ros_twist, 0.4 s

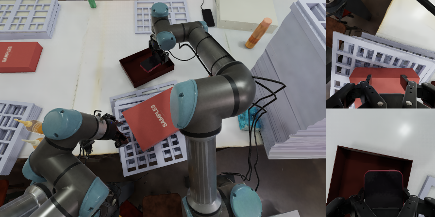R 759 -22 73, 1 1 -100, -79 -62 -1, 80. L 292 154 167, 14 -30 -94, 88 47 -2, 68. Camera 133 19 804, 37 -6 -93, -7 -100 4

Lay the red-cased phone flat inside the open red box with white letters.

right_twist: {linear: {x: 0.013, y: 0.026, z: -0.005}, angular: {x: -0.01, y: -0.01, z: -0.12}}
right_gripper: {position: 0.039}
left_twist: {linear: {x: 0.000, y: 0.000, z: 0.000}, angular: {x: 0.00, y: 0.00, z: 0.00}}
left_gripper: {position: 0.068}
